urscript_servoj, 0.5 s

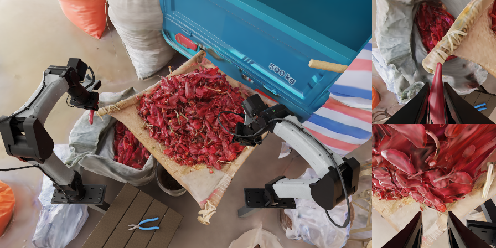R joints 30 73 63 -68 -13 38, 190 -248 633, 5 29 -95, -12 -95 -30, 33. L joints -4 96 85 -72 5 4, 331 362 635, 13 -9 -99, -16 -99 7, 19. Camera -193 -25 1428, 50 -1 -87, 2 -100 3
servoj([0.5161, 1.2724, 1.0919, -1.1946, -0.2316, 0.6680]) # right
rq_move(170) # right
servoj([-0.0735, 1.6726, 1.4918, -1.2518, 0.0849, 0.0755]) # left
rq_move(205) # left

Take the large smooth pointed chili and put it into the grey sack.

servoj([0.4411, 1.2851, 1.1007, -1.2751, -0.1870, 0.5631]) # right
rq_move(178) # right
servoj([0.1055, 1.7723, 1.4583, -1.1557, 0.0482, 0.2113]) # left
rq_move(209) # left
